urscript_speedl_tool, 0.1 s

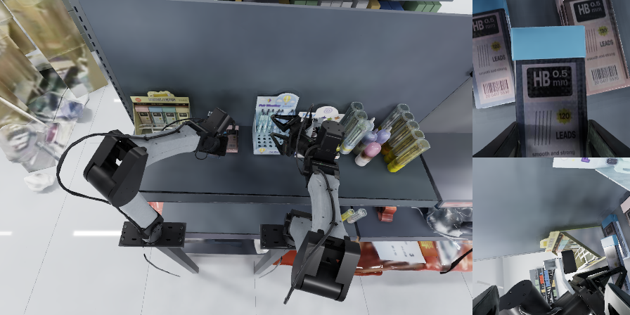R 137 614 466, -67 19 72, 10 98 -16, 74. L -55 769 490, 10 88 46, 98 -1 -21, 47. Camera 844, 2 87 50, 100 -3 0

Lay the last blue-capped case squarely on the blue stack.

speedl(in_tool([0.000, 0.000, 0.000, 0.00, 0.00, 0.00]), a=5) # right
rq_move(59) # right
speedl(in_tool([-0.001, 0.001, 0.004, 0.00, -0.03, 0.01]), a=5) # left
rq_move(151) # left
